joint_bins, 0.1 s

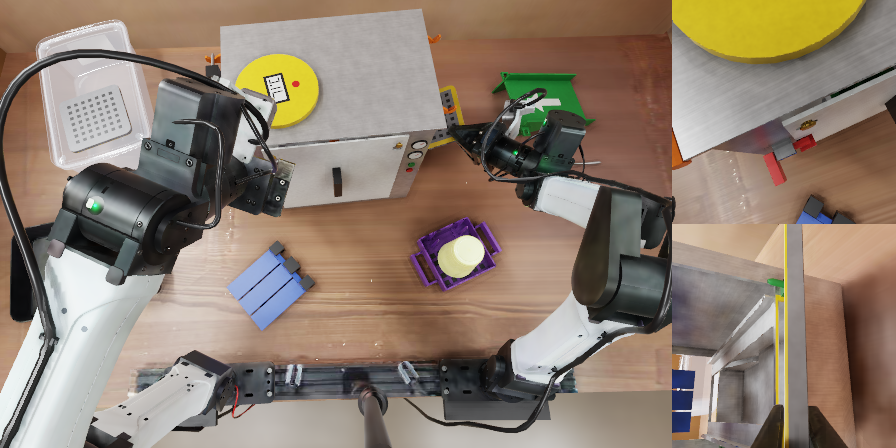R joints -12 112 53 26 -56 44, 457 -207 108, 64 70 -31, 3 -43 -90, 7. L joints -26 75 88 -68 -8 0, 298 146 312, 58 -12 -81, -33 -94 -10, 92. Camera 64 30 783, 30 0 -96, -2 -100 -1

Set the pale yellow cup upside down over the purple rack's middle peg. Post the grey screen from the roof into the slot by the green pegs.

128 128 128 128 128 128 0 139 128 128 131 129 133 248
